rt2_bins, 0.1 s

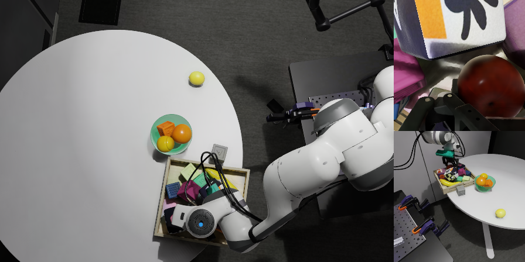R 617 224 69, -1 -2 -100, -40 92 -1, 72. Camera 629 231 1488, -3 -22 -97, -99 13 0

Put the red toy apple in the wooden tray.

0 128 128 125 128 129 128 162
